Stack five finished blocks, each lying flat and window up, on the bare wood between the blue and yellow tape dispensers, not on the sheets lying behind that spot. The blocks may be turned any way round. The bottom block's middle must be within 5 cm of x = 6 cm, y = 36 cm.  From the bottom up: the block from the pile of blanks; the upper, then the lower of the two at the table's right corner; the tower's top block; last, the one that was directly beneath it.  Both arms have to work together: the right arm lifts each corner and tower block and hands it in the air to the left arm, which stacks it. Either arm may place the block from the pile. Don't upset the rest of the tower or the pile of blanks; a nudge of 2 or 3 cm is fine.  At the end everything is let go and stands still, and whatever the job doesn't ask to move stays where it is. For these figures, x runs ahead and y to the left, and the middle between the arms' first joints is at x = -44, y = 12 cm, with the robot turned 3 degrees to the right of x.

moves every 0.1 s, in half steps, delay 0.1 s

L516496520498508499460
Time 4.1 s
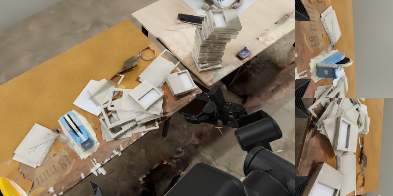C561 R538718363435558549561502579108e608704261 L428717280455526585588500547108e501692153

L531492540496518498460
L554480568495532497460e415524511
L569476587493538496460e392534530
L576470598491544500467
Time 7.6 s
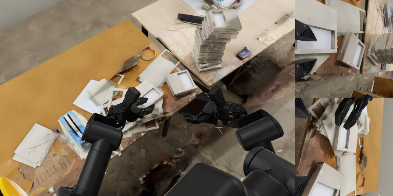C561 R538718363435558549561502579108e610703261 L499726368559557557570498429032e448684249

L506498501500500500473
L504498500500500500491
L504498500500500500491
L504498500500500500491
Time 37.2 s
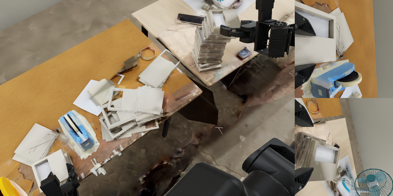C561 R580656420480553582597500524082e631658316 L411720293457555572586500551059e453698170

R552510560498532499500
R541512543498524499500
R521508520498512499500
R504506505
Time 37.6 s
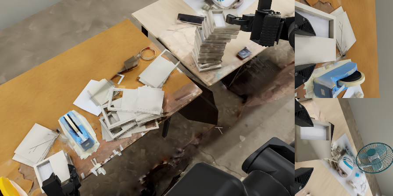C561 R589657431498554584600500502082e631652318 L412722293457555572586500551059e454698170

hold
R500504500
hold
hold
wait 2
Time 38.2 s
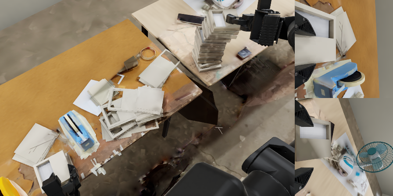C561 R590658432499554584600500501082e631651318 L412722293457555572586500551059e454698170

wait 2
R500518513 L499514502
R500536525500498500500 L499526502
R501558535498496499500 L504530502
R499568543498496499500 L502528501
R500560534 L502516501498500499526
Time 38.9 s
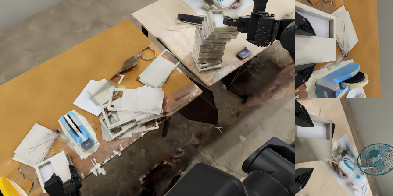C561 R590664437497554584600500504082e631652319 L412725294457555572586500552059e455698169

R500544525 L501506498498500499526
R500522513500500500460 L500500500500502500523
R503508504500500500460 L502500501500502500509
R502498501502500501460
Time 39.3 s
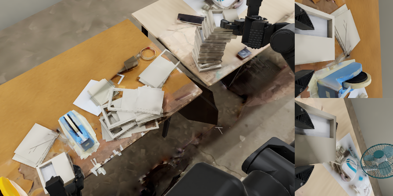C561 R589673442497555584600499505067e630651319 L412727294457555571586500551083e455698169

R500498500499500502460
R500498500499500502460
R500498500500500500460
L505480491
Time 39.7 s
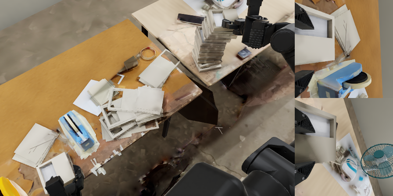C561 R590673442496555584600499505060e630651319 L412727294457555571586500551083e455698168

L510458482
R498480499 L516426479502502501500
R498460499 L526406478502504501500
R479436489502488501490 L541406513502522501500
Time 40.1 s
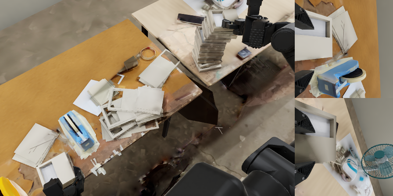C561 R589673442496555583600499505060e630650320 L415720291459557572587500550083e454697168

R460424474502476501490 L556414548504538502500
R434456455504462502490 L557432572503544504500
R417490443504452502490 L563450584501546503500
R414520435500450500490 L564456587501546503500
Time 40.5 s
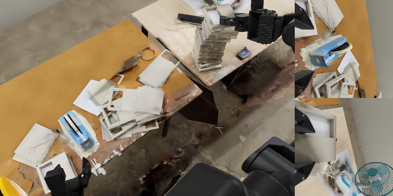C561 R581662436482555582597499522060e631649320 L427704298477556580596499528083e443694176

R415518438502450501490 L567456586502548501500e423448574
R416520436502450501490 L565458585502548501500e429442575
R416522436500450500490 L561458585501548503500
R414522435500450500490 L565456585501548503500
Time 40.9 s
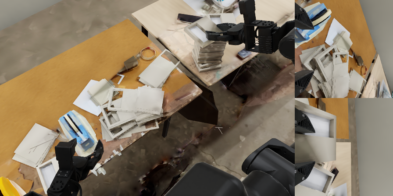C561 R560668421449555566579500561060e632655316 L443695317511556582599499488083e427684194

R416522436500450500490 L569456587502548501500
R415526434501450498490 L571458587502548501500
R415530434501450498490 L570458586502546501500
R414530433498450499490 L570458586502548501500
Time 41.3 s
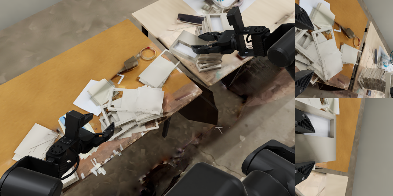C561 R542672407428554543551500586060e633654315 L458687334539555574589499454083e421674215

R415532434499450497490 L570460586502548501500
R418532437499450497490 L564464583501544503500
R418534437499450497490 L563466580501544503500
R420534438499450497490e468434546 L550472563501534503500
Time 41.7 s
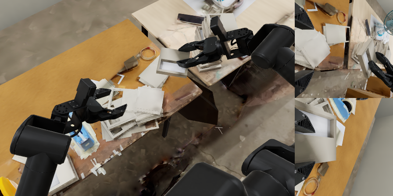C561 R524677393417554513515500599060e631646319 L472679351562554556567499426083e422662235

R419534435499450497490 L535480549499524502500
R422534437499450497490 L515490526500512500500
R422538437498450495490 L505496512
R426546439499452493490
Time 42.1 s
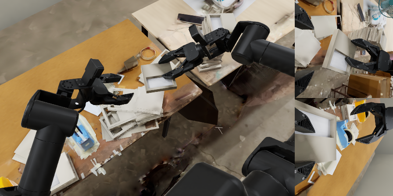C561 R506680379417553481477499597060e620630330 L478675359570554546556500417083e427655248

R426544439500452496490
R440534451499462497490
R452526463499470497490
R473512483501484498490
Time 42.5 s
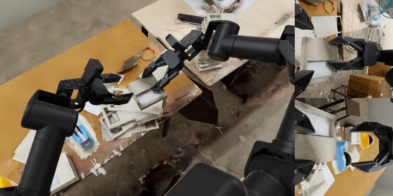C561 R492687368428554457448500586060e600621340 L478675359570554547556499417083e427655248

R489504496
hold
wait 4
L510514503
L519526506
